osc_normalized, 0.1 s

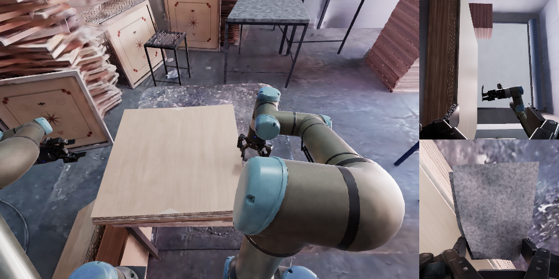R 478 -203 127, -16 8 -98, -46 -89 0, 73. L 511 555 147, 23 -97 3, -1 3 100, 88. Camera -60 -54 895, 64 3 -77, 3 -100 -2

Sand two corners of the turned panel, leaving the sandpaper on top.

[-0.086, 0.143, -0.016, 0.009, 0.005, -0.102, -0.40, 0.000, 0.000, 0.000, 0.000, 0.000, 0.000, -1.00]
